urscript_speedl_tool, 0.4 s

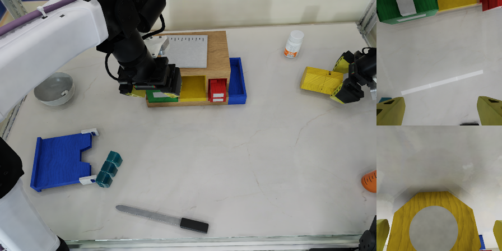R 391 585 503, -48 87 13, -34 -5 -94, 92. L -89 445 374, 19 97 13, 97 -16 -18, 64. Camera 619, -4 84 54, 100 5 0

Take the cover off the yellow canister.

speedl(in_tool([0.000, 0.001, 0.003, 0.00, 0.00, -0.01]), a=5) # right
rq_move(0) # right
speedl(in_tool([0.000, 0.000, 0.000, 0.00, 0.00, 0.00]), a=5) # left
rq_move(76) # left
